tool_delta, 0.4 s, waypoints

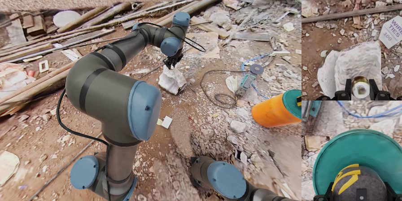R 736 539 220, 1 100 0, 95 -1 -30, 69. L 128 649 528, 0 100 0, 89 0 46, 28. Camera 776, -1 92 40, 100 2 0

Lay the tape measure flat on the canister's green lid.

R500500505501500500519 L500500504501499500522
